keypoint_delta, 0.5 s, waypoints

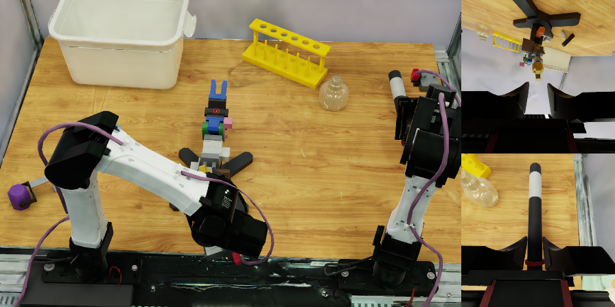R 424 1131 1039, 2 52 86, 100 0 -2, 32. L -53 1017 786, -2 57 82, -96 23 -18, 42. Camera 1199, 0 77 64, 100 0 0

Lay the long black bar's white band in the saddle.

R446398464466484492400480508 L500500500484504497515496502
